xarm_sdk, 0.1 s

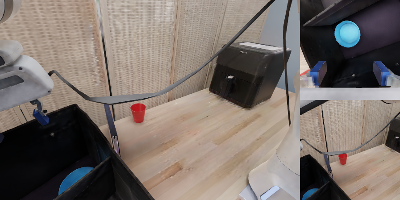R 351 563 289, 2 -22 -97, 17 96 -22, 79. Camera 6 465 500, 72 -47 -52, -54 -84 1
arm.set_servo_cartesian([351.1, 563.1, 289.3, -167.5, 3.2, 170.8])
arm.set_gripper_position(838)

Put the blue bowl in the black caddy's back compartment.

arm.set_servo_cartesian([344.1, 556.6, 290.3, -166.8, 0.2, 171.8])
arm.set_gripper_position(848)
